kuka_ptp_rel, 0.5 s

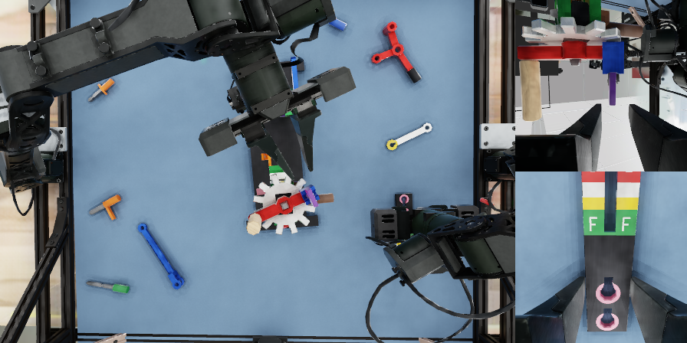R joints 30 86 37 -42 -1 -61, -104 -282 14, 0 0 -100, -5 100 0, 34. L joints 20 130 128 -72 74 -108, 1 -36 284, -88 -40 -25, 41 -91 1, 21. Camera 4 2 697, -2 3 -100, 0 -100 -3

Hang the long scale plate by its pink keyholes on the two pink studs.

R: PTP_REL {A1 -0.21, A2 -5.09, A3 6.78, A4 -12.04, A5 -0.27, A6 -0.26}
R: GRIP(0.0)
L: GRIP(21.7)
